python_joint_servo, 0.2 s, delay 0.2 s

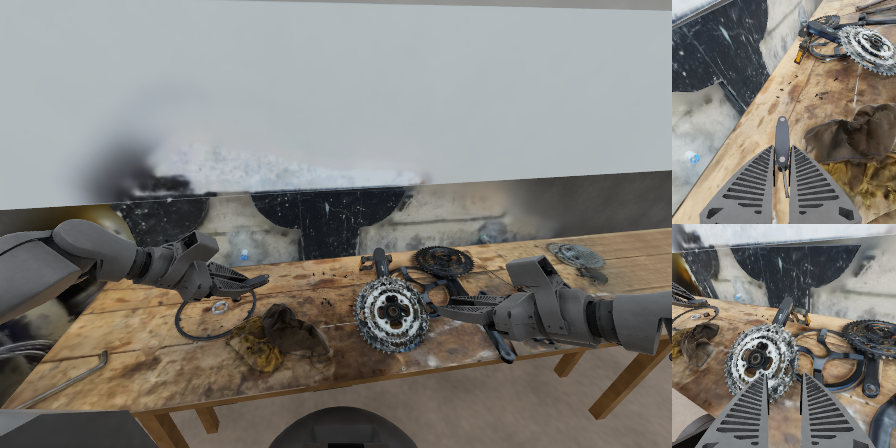R joints -125 -47 35 -138 49 -49 24, 189 -228 117, 63 51 -58, 57 -82 -10, 44. L joints 97 62 -10 -119 -19 34 -49, 277 253 98, 52 -50 -69, -82 -50 -26, 19. Base. Camera -233 22 570, 86 0 -50, 0 -100 0
right.servo_j([-2.175, -0.815, 0.603, -2.416, 0.862, -0.863, 0.427])
right.gripper.move(0.044)
left.servo_j([1.696, 1.082, -0.178, -2.070, -0.340, 0.592, -0.853])
left.gripper.move(0.019)
base.move(0.000, 0.000, 0.000)

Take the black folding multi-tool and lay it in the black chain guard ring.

right.servo_j([-2.010, -0.819, 0.625, -2.416, 1.082, -1.193, 0.211])
right.gripper.move(0.045)
left.servo_j([1.715, 1.038, -0.234, -1.989, -0.375, 0.650, -0.837])
left.gripper.move(0.006)
